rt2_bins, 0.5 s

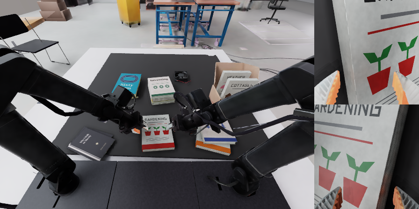R 225 -79 39, 23 59 -77, 26 -80 -53, 42. L 221 56 37, 16 -57 -81, -1 -82 57, 44. Camera -132 -9 539, 72 0 -70, 0 -100 0

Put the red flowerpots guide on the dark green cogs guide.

0 128 128 128 128 128 128 136 128 128 128 128 128 128 135
